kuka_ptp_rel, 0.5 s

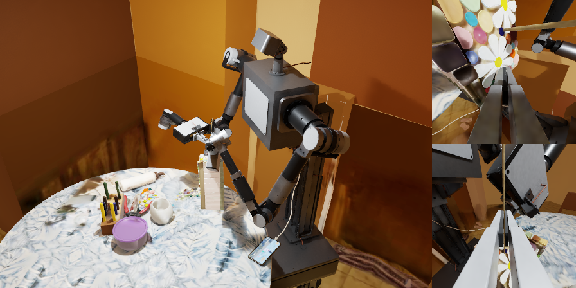R joints 114 -93 -89 -91 90 116 -66, 290 -59 327, -40 91 -13, 91 41 0, 1. L joints -110 -97 144 -120 -54 103 -54, 254 -24 264, -36 -61 -71, -37 -61 70, 0. Camera 782 1414 1386, -28 -78 -56, -94 34 0

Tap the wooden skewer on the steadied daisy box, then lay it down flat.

R: PTP_REL {A1 11.99, A2 4.56, A3 2.01, A4 4.34, A5 0.78, A6 5.46, A7 5.21}
R: GRIP(0.0)
L: PTP_REL {A1 -3.48, A2 -0.02, A3 0.21, A4 -0.82, A5 -2.71, A6 0.87, A7 -3.55}
